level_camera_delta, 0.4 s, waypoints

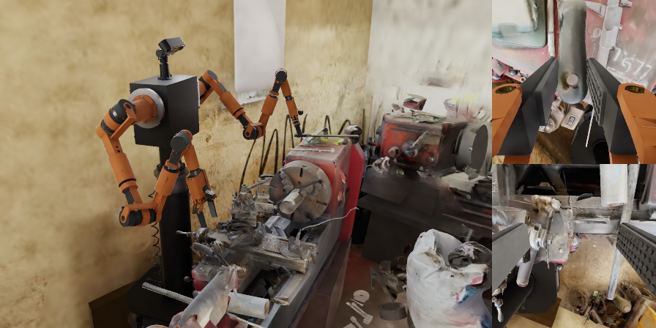R -132 737 1406, 24 97 -6, -38 4 -92, 73. L 276 618 2154, 32 95 0, 2 0 -100, 26. Camera 725, 0 34 94, 100 0 0

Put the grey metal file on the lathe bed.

L486468368479512498474
